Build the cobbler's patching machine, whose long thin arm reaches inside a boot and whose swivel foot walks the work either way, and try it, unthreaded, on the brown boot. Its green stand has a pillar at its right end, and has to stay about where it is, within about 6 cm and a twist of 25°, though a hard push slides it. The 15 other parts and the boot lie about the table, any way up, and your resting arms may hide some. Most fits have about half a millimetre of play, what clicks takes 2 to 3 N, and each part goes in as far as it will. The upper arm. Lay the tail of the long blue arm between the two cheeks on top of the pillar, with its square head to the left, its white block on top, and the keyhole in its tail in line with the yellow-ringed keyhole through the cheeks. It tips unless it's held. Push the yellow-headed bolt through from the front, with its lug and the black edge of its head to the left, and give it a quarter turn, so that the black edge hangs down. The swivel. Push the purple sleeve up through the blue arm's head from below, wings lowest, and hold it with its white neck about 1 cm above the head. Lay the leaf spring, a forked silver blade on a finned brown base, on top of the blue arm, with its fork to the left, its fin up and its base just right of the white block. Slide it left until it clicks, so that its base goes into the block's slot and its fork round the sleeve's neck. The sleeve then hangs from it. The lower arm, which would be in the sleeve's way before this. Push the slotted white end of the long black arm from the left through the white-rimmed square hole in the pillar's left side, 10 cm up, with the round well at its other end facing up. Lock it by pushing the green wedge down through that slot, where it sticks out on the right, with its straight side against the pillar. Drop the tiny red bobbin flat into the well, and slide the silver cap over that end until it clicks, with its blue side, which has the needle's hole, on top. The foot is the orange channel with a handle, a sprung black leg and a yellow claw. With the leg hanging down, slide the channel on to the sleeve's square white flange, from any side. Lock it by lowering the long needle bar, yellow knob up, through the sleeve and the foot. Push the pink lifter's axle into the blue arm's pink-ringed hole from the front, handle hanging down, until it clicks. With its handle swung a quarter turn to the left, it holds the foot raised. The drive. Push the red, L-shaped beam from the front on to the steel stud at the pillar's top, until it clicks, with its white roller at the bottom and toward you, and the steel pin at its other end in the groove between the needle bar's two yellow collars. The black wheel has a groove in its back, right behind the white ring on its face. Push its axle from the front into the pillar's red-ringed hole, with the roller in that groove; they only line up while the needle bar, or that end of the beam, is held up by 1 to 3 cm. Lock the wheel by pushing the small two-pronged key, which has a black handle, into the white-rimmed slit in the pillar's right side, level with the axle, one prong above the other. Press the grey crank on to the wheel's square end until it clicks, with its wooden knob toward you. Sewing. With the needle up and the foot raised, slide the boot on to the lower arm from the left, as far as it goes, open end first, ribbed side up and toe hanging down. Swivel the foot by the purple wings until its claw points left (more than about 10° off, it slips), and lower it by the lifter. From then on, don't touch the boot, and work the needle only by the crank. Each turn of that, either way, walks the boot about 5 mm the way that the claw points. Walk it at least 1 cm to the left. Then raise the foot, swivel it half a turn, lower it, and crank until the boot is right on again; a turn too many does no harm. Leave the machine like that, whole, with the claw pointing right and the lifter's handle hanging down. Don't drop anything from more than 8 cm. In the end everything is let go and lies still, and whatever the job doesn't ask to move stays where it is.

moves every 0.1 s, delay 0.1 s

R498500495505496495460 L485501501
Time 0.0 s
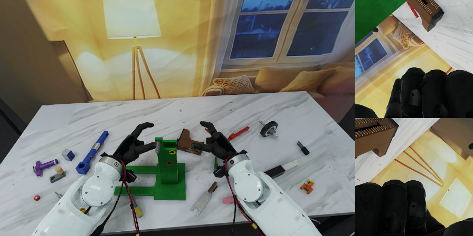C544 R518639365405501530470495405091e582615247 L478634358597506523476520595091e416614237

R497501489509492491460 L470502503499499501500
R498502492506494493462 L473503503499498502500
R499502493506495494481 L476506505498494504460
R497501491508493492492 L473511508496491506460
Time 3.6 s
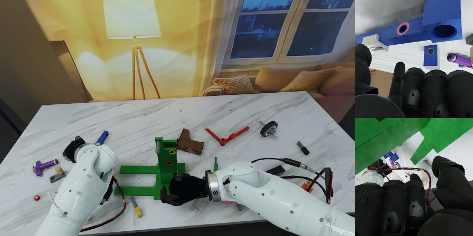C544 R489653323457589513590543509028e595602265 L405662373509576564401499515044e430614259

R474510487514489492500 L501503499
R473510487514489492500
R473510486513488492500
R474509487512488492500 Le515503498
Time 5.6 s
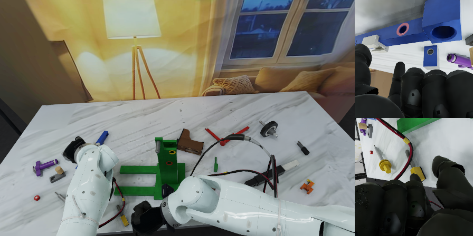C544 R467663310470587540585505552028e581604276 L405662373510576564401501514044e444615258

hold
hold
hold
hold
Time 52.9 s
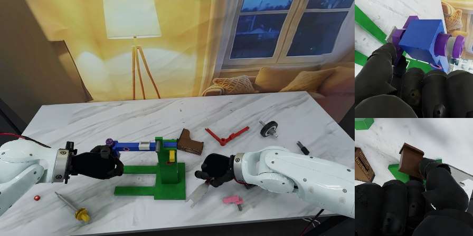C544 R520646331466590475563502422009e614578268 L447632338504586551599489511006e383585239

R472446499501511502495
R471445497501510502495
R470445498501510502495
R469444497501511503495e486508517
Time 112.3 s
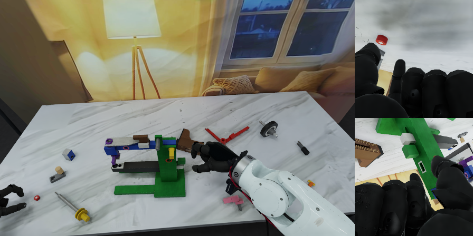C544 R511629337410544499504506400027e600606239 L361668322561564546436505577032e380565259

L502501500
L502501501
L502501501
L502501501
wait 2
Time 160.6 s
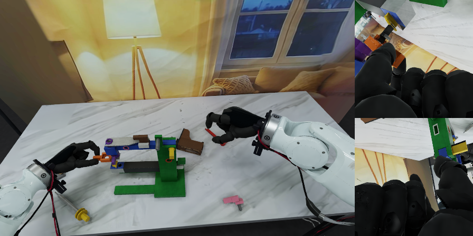C544 R525608348417555487533528410031e615586256 L431637346597523507490511599008e397603230

L506500499
L507501499
L507501499
L504500499
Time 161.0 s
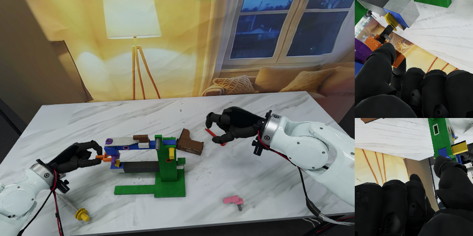C544 R525608348417555487533528410031e615586255 L433637346597523507490511599008e398603230

hold
hold
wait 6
L504500500
L508500500
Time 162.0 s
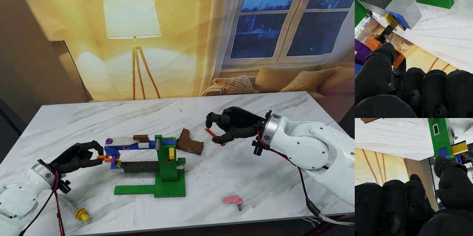C544 R525608348417555487533528410031e615586255 L434637346597523507490511599008e398603230

L509500500
L509500499
L509500500
L509500500
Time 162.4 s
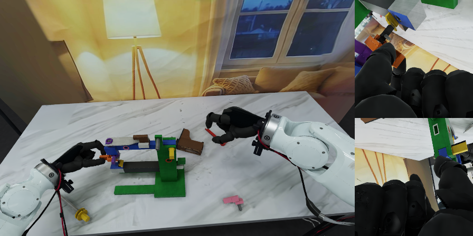C544 R525608348417555487533528410031e615586255 L437636346597523507490511599008e399604230

L508500500
L508500500
L505500500
L503500499
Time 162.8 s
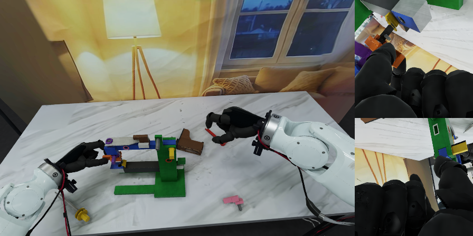C544 R525608348417555487533528410031e615585255 L439636346597523507490511599008e400605230

hold
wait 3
R505510497495502495495 L501500500500500500514
R510519493490505489495 L500500500500500500508
R511522491488506487500 L497503500500500500515
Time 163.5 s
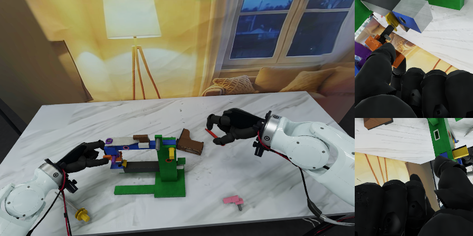C544 R527612347421560486531518407028e616584255 L440636346597523507490511599012e400604229

R509521490488505487500 L493506499500500500510
R509522491488505487500 L480502499500500500506
R509521491489506487500 L469495500
R509521491489506487500 L467497495502502508509
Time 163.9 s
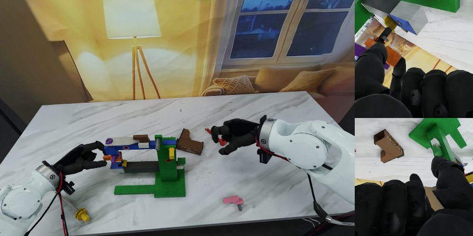C544 R531620344432571482525499403028e617582256 L436637345597522506491511599021e399604229

R509521491489505487500 L473503489504505514509
R508521492488505487500 L483506485505506517505
R508521493488506487500 L489507484505506517500
R508521494489506487500 L493507483505508517500
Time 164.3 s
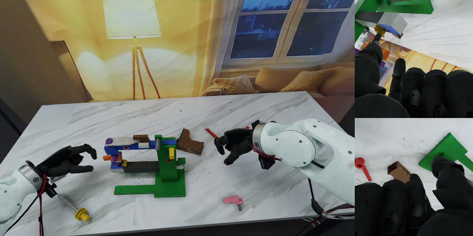C544 R537631340447581474512476404028e615583260 L427639340590543500498504600028e393598227

R508522493489505487500 L492508483505508517500
R507522493488505487500 L492507484505507517500
R508522493488506487500 L493508483505507517500
R508522494489506488500 L493508483505507517500
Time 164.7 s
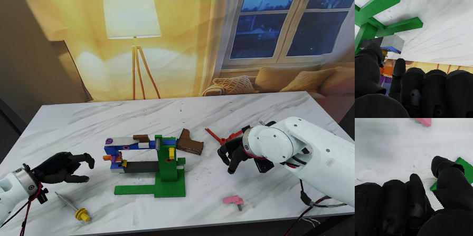C544 R541640337461585464497460409028e610586266 L425642333576564494509498600028e389594223

R508523493489506487500 L493508483505507517500
R508523493488506487500 L493507483505508518500
R507523493488506487500 L493507483505508518500
R509523494488506487500 L494507484505507517500
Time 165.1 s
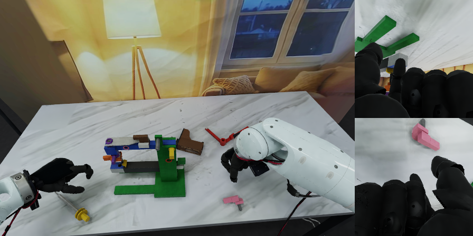C544 R545649334473585454482449416028e605588272 L423646326559580492519496598028e387589219

R508524493488505487500 L494509483505507517500
R508522494489505488500 L496509484504507517500
R507520494490505489500 L497509485503507517500
R504512498494503494500 L498509486503508518500
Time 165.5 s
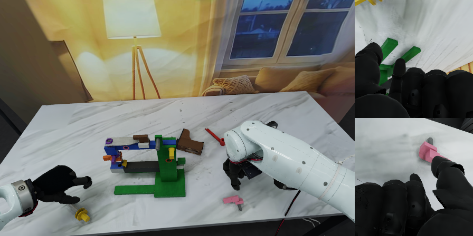C544 R549658331484581443466441427028e598590278 L421649320536593492530496595028e385585215

R500504500e499491509 L499510487502507518500
Re503489508 L501511488501507518500
R503499502 L503512489501507518500
L503507493500504510500
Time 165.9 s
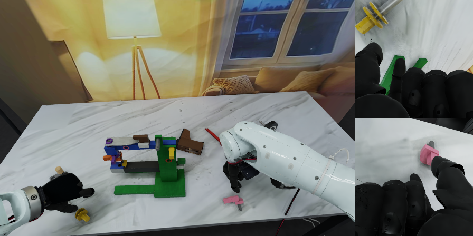C544 R550660331486579440462440429028e596588281 L420655315506599492541505591028e383581214

L504506494500503509500
L502508495500504512500
Re503491505 L505507495500504511500e496495509
Re503489506 L502503498500502506500e496495507
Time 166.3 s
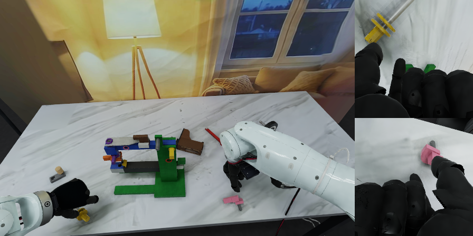C544 R550660331486579440463440429028e596588281 L421657313493599491543511589028e382580215

R503499502 L501503498500503506500
L500504498500503508500
L502505497500503508500
L502505497500503508500
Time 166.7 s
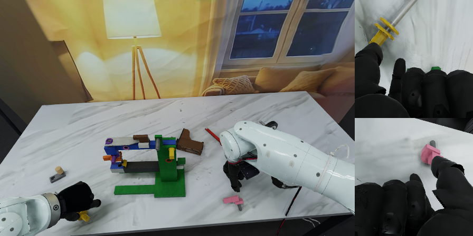C544 R550660331486579441462440429028e597586283 L422659311481598490545517587028e381579217

L502504498500502506500
Re502492504 L502501500
Re502493504
hold
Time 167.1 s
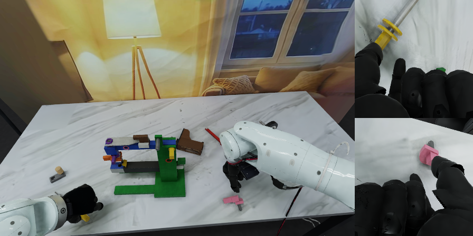C544 R550660331486579440462440429028e597585283 L423660311476597491546520587028e381580218

hold
hold
hold
hold
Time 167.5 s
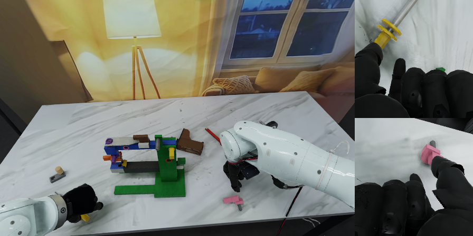C544 R550660331486579440462440429028e597584284 L423660311476597491546520587028e381580218

hold
hold
hold
L498509499
L496518499500500501500
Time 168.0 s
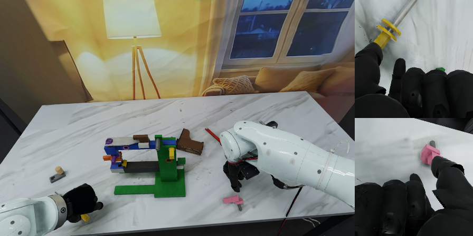C544 R550660331486579441462440429028e597584284 L422661311476597491546520587028e382580218

L495520498
L496517499
L496514499
L497514499
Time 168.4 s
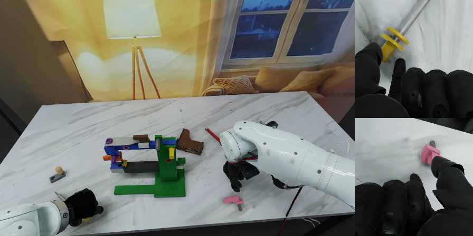C544 R550660331486579441462440429028e597584284 L421668310475596491546520586028e383583218

L500510498500500500490
L503506497500499500490
L504503498501500500488
L503502499501500500493
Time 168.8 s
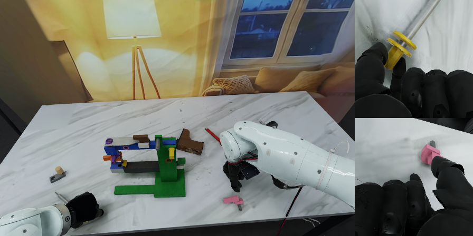C544 R550660331486579441462440429028e597584284 L421671309474596491545520587017e384584218

L502501499500500500485
L501501499499500500487
L501500499499500499487
L501500499500500499487
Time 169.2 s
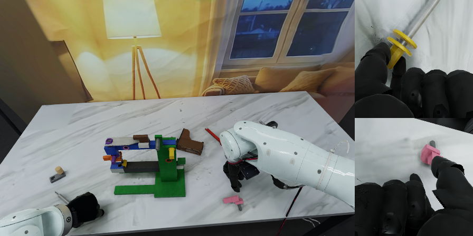C544 R550660331486579441462440429028e597584284 L421671309474596491545520587016e384585218

hold
L500486499
L500471499
L501456506501498496490
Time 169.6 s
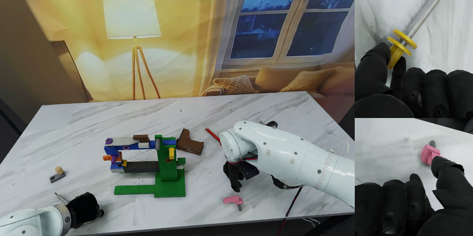C544 R550660331486579441462440429028e597584284 L422668308475596490545520587016e383583217

L503451509501495492490
L504449513501493488490
L505449514500492486490
L504449516501491485490
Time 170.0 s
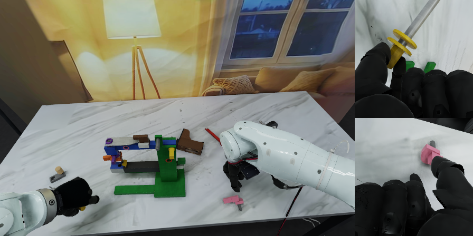C544 R550660331486579441462440429028e597584284 L424650311491599488541515590016e380576215

L505449517501490484490
L504449516501490484490e500498497
L504448517502490485490e498496500
L504450517501491486490
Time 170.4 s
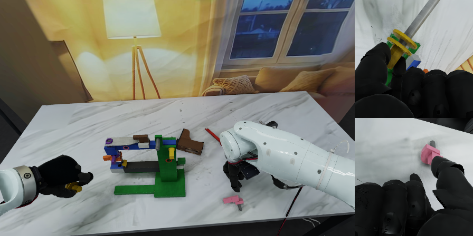C544 R550660331486579441462440429028e597584284 L427628318519598489528505596016e381576213

L505450516501491485490
L505448517502490485490
L505448517502490484490e496494505
L506448517501490484490e495490507
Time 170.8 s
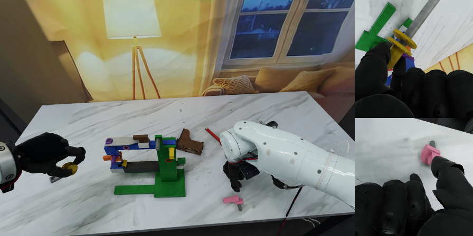C544 R550660331486579441462440429028e597584284 L429611323540592492517501598016e380576214

L505450516500490485490
L505450515501491485490
L506449515502491485490
L506449515501490485490e494488510
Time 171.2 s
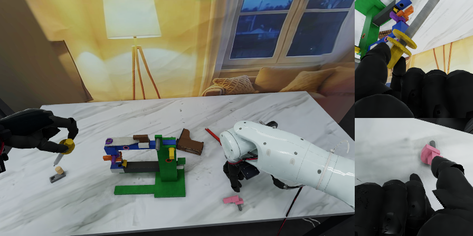C544 R550660331486579441462440429028e597584284 L432589329563578501501498600016e378573218

L507448515501491485490e493484511
L508455515500493485490
L509461516500493483490
L512472518499495482490
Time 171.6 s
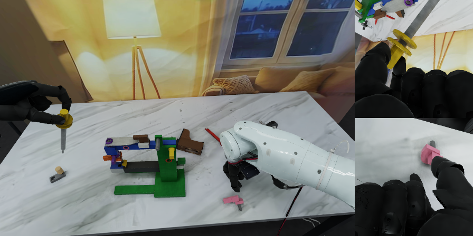C544 R550660331486579441462440429028e597584284 L435571335579560509489500599016e376568223

L516480518498498482490
L515490516497500485490e494476515
L512495514497501488490e495476513
L510500511497501491490
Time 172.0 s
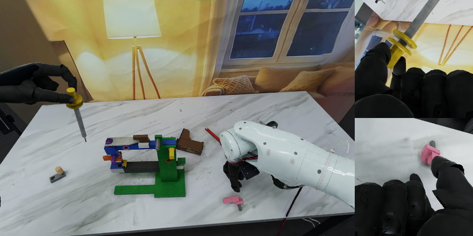C544 R550660331486579441462440429028e597584284 L441565342591540508489505599016e374562227

L506501507498500494490
L505499505499500495490
L505498505499500495490
L506498506499500495490
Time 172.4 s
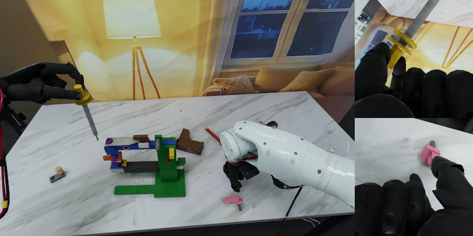C544 R550660331486579441462440429028e597584284 L443565344594533508489507599016e373558230

L506498506499501495490
L505499505499501495490
L504499505499500496490
L503500503
